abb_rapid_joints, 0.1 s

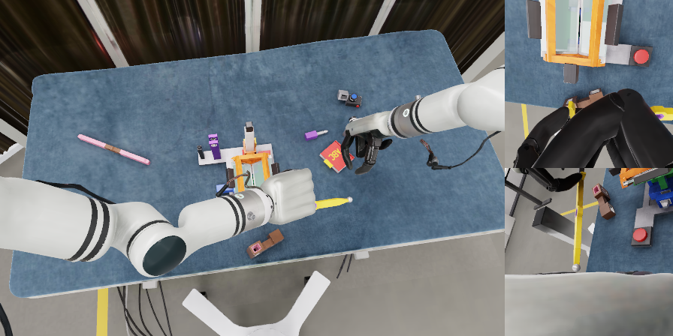R joints 59 -50 25 -88 -60 -35 21, 347 -229 140, -63 54 -55, 73 18 -65, 19, tips -17 98 106, -35 116 133, -30 86 77, -42 86 60, -61 81 54. L joints -102 -70 -4 -115 29 30 69, 295 -62 154, 1 16 -99, 6 -99 -16, 40, tips 11 90 117, 34 124 142, 31 83 84, 45 84 67, 61 81 58. Camera 147 10 760, 35 -5 -93, -14 -99 0
T_ROB_R: MoveAbsJ [59.2,-49.6,24.9,-87.5,-59.9,-34.7,20.9], vmax, fine, tool0;
T_ROB_R: g_MoveTo 18.9;
T_ROB_R: Set_thumb [-16.8,97.8,106.4];
T_ROB_R: Set_index [-34.7,115.6,132.9];
T_ROB_R: Set_middle [-30.1,86.3,77.4];
T_ROB_R: Set_ring [-42.1,85.6,60.0];
T_ROB_R: Set_little [-61.0,80.6,53.9];
T_ROB_L: MoveAbsJ [-101.5,-70.5,-3.8,-114.7,29.4,29.9,68.9], vmax, fine, tool0;
T_ROB_L: g_MoveTo 40.2;
T_ROB_L: Set_thumb [11.4,90.4,116.9];
T_ROB_L: Set_index [33.5,123.9,142.4];
T_ROB_L: Set_middle [30.8,83.2,83.7];
T_ROB_L: Set_ring [44.5,83.9,67.5];
T_ROB_L: Set_little [60.9,80.8,57.7];

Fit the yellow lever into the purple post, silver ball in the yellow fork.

T_ROB_R: MoveAbsJ [63.5,-53.4,24.6,-82.7,-58.0,-40.9,21.2], vmax, fine, tool0;
T_ROB_R: Set_ring [-42.1,85.6,59.9];
T_ROB_L: g_MoveTo 0.0;
T_ROB_L: Set_thumb [11.4,90.3,117.0];
T_ROB_L: Set_index [33.5,123.8,142.4];
